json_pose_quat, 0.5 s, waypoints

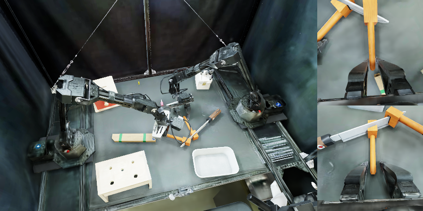R 39 -117 13, -78 -12 -61, -15 99 -1, 27. L -43 13 37, -15 -27 -95, -84 54 -2, 14. Camera -510 150 905, 60 -13 -79, -22 -97 -1
{"right": {"position": [0.039, -0.117, 0.013], "rotation": [0.439, 0.064, -0.896, 0.037], "gripper": 0.027}, "left": {"position": [-0.043, 0.013, 0.037], "rotation": [0.129, 0.473, -0.868, 0.083], "gripper": 0.014}}

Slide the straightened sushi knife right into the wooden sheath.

{"right": {"position": [0.040, -0.151, 0.063], "rotation": [0.409, -0.064, -0.910, -0.002], "gripper": 0.034}, "left": {"position": [-0.045, 0.016, 0.036], "rotation": [0.128, 0.470, -0.869, 0.080], "gripper": 0.000}}
